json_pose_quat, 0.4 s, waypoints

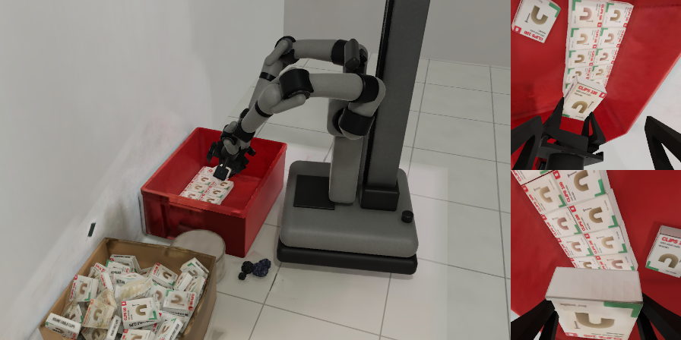R 434 -69 206, 49 2 -87, -72 57 -40, 61. L 422 70 320, 41 -35 -84, 90 0 44, 84. Camera 93 1577 1354, 11 -82 -56, -99 -13 0
{"right": {"position": [0.434, -0.069, 0.206], "rotation": [0.227, -0.453, 0.855, -0.111], "gripper": 0.061}, "left": {"position": [0.422, 0.070, 0.320], "rotation": [0.279, 0.707, 0.649, 0.034], "gripper": 0.084}}

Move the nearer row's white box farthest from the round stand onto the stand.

{"right": {"position": [0.439, -0.031, 0.244], "rotation": [0.260, -0.582, 0.763, -0.106], "gripper": 0.044}}
